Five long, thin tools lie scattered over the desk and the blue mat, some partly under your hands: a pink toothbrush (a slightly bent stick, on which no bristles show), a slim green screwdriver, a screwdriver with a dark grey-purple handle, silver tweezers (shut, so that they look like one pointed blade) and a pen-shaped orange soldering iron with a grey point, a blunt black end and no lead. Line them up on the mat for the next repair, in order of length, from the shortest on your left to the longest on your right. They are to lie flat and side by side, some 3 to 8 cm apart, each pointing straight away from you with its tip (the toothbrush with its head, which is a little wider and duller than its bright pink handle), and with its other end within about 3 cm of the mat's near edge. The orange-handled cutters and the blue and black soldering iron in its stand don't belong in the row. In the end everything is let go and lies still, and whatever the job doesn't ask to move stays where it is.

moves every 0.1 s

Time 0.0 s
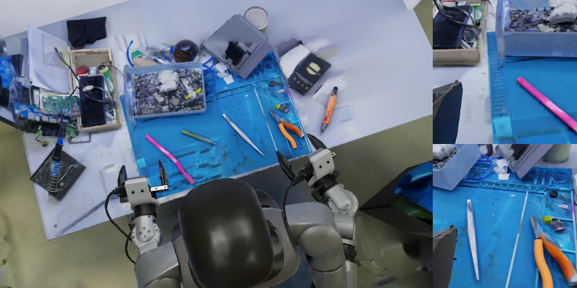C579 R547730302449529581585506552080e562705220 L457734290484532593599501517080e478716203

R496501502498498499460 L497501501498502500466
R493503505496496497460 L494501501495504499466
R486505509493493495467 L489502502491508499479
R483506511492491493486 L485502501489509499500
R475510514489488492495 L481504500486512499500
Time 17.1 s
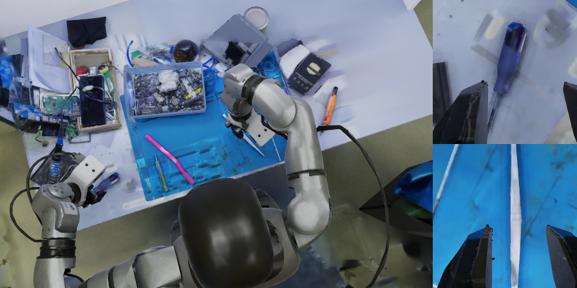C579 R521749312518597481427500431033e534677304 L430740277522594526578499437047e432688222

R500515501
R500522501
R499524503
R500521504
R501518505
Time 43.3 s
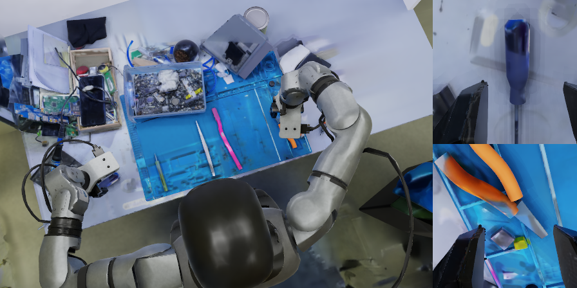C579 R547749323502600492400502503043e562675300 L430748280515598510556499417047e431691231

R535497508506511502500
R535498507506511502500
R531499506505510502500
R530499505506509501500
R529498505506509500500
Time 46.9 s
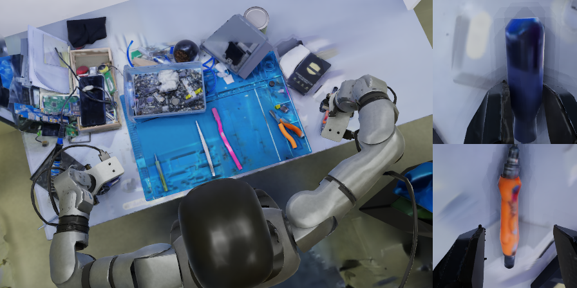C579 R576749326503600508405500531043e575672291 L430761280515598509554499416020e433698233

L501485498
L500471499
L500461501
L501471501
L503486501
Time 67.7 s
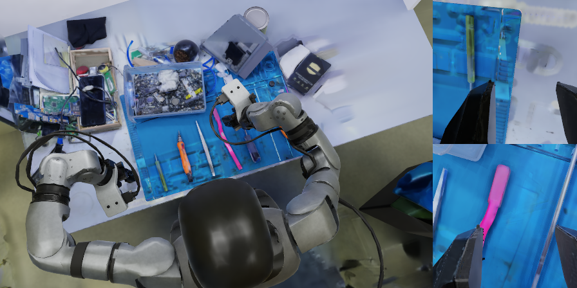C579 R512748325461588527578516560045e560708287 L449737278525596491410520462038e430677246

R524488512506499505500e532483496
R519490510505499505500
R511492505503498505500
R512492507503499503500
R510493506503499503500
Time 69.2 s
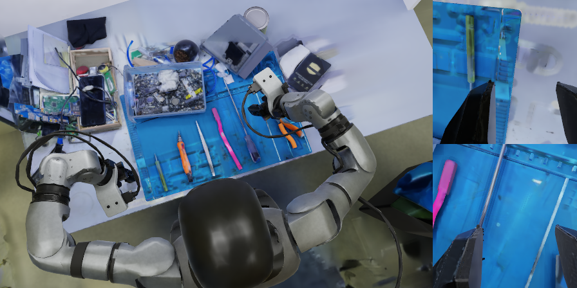C579 R527744331456585530577518561045e573699285 L449737278525596491410520462038e430677246

R499498502
R499498502
R499498501
R498498501
R498498501
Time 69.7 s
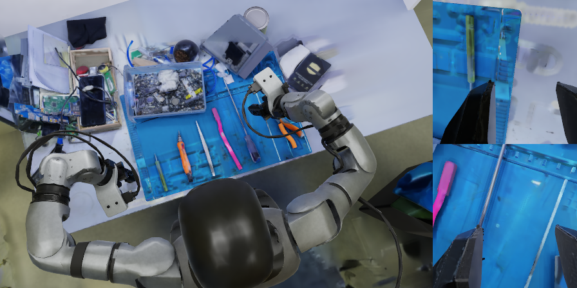C579 R527744331456585530577518561045e573699285 L449737278525596491410520462038e430677246

R499499501
hold
hold
hold
hold
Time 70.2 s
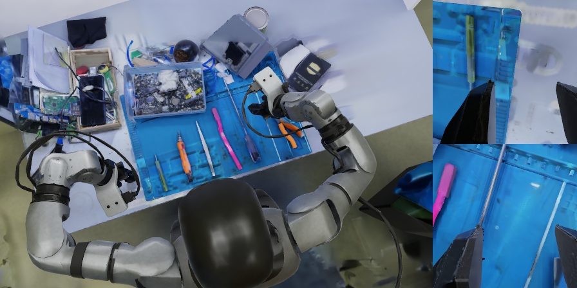C579 R527744332456584531577517562045e573699285 L449737278525596491410520462038e430677246

hold
hold
hold
hold
hold
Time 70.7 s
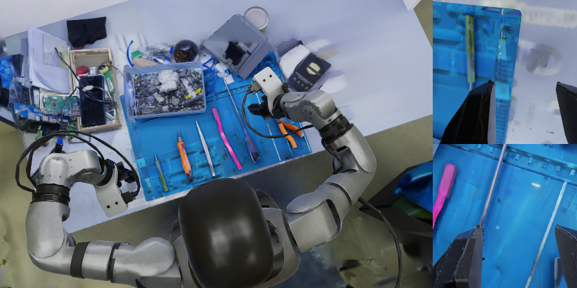C579 R527744331456584531577518562045e573699285 L449737278525596491410520462038e430677246

hold
hold
hold
hold
hold
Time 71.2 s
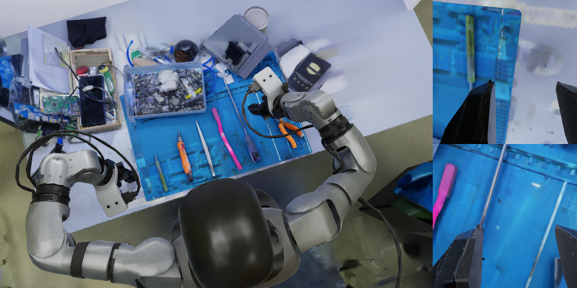C579 R527744331456584531577518562045e573699285 L449737278525596491410520462038e430677246

done
